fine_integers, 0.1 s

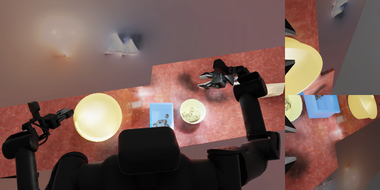R 451 -307 156, 15 71 -69, 96 -28 -8, 44. L 335 377 116, 59 -64 -49, -31 -74 60, 44. Camera 8 9 1280, 32 -1 -95, -4 -100 -1
45100,-30713,15556,-20093,-14614,-7866,4385,33500,37705,11627,22215,-783,9175,4356

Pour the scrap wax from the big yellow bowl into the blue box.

45106,-30706,15561,-20091,-14619,-7864,4517,32736,39362,13441,22262,-786,9163,4462
